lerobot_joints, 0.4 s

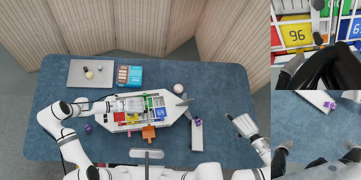R joints 7 -44 -3 -80 -110 85 6, 278 -441 246, 22 13 -97, 83 49 26, 98, tips 2 71 144, -5 159 145, -14 80 85, -30 80 74, -46 82 67. L joints -70 -68 6 -86 114 56 -8, 339 37 201, -21 -22 -95, 13 -97 19, 42, tips 9 91 129, 27 128 146, 22 86 74, 40 82 70, 57 84 61. Camera -16 50 1337, 40 0 -92, 3 -100 1
{"right_j1.pos": 6.7, "right_j2.pos": -44.4, "right_j3.pos": -3.4, "right_j4.pos": -80.2, "right_j5.pos": -110.5, "right_j6.pos": 85.3, "right_j7.pos": 5.5, "right_grip.pos": 100, "right_thumb_x.pos": 2.0, "right_thumb_y.pos": 71.4, "right_thumb_z.pos": 144.4, "right_index_x.pos": -4.5, "right_index_y.pos": 159.0, "right_index_z.pos": 145.2, "right_middle_x.pos": -13.5, "right_middle_y.pos": 80.4, "right_middle_z.pos": 85.3, "right_ring_x.pos": -29.9, "right_ring_y.pos": 80.4, "right_ring_z.pos": 74.1, "right_little_x.pos": -46.5, "right_little_y.pos": 82.0, "right_little_z.pos": 66.7, "left_j1.pos": -70.2, "left_j2.pos": -68.2, "left_j3.pos": 6.3, "left_j4.pos": -86.1, "left_j5.pos": 114.3, "left_j6.pos": 55.8, "left_j7.pos": -8.0, "left_grip.pos": 45, "left_thumb_x.pos": 9.2, "left_thumb_y.pos": 91.2, "left_thumb_z.pos": 128.8, "left_index_x.pos": 27.3, "left_index_y.pos": 128.4, "left_index_z.pos": 146.3, "left_middle_x.pos": 21.6, "left_middle_y.pos": 86.2, "left_middle_z.pos": 73.6, "left_ring_x.pos": 40.4, "left_ring_y.pos": 81.7, "left_ring_z.pos": 69.7, "left_little_x.pos": 56.8, "left_little_y.pos": 83.6, "left_little_z.pos": 61.5}

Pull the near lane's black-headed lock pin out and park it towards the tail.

{"right_j1.pos": 6.7, "right_j2.pos": -44.4, "right_j3.pos": -3.4, "right_j4.pos": -80.2, "right_j5.pos": -110.5, "right_j6.pos": 85.3, "right_j7.pos": 5.5, "right_grip.pos": 100, "right_thumb_x.pos": 2.0, "right_thumb_y.pos": 71.4, "right_thumb_z.pos": 144.4, "right_index_x.pos": -4.5, "right_index_y.pos": 159.0, "right_index_z.pos": 145.2, "right_middle_x.pos": -13.5, "right_middle_y.pos": 80.4, "right_middle_z.pos": 85.3, "right_ring_x.pos": -29.9, "right_ring_y.pos": 80.4, "right_ring_z.pos": 74.1, "right_little_x.pos": -46.5, "right_little_y.pos": 82.0, "right_little_z.pos": 66.7, "left_j1.pos": -75.2, "left_j2.pos": -82.9, "left_j3.pos": 12.8, "left_j4.pos": -54.7, "left_j5.pos": 121.4, "left_j6.pos": 69.1, "left_j7.pos": -42.5, "left_grip.pos": 42, "left_thumb_x.pos": 9.2, "left_thumb_y.pos": 91.0, "left_thumb_z.pos": 128.9, "left_index_x.pos": 27.2, "left_index_y.pos": 128.5, "left_index_z.pos": 146.3, "left_middle_x.pos": 21.6, "left_middle_y.pos": 86.2, "left_middle_z.pos": 73.6, "left_ring_x.pos": 40.4, "left_ring_y.pos": 81.7, "left_ring_z.pos": 69.7, "left_little_x.pos": 56.8, "left_little_y.pos": 83.6, "left_little_z.pos": 61.5}
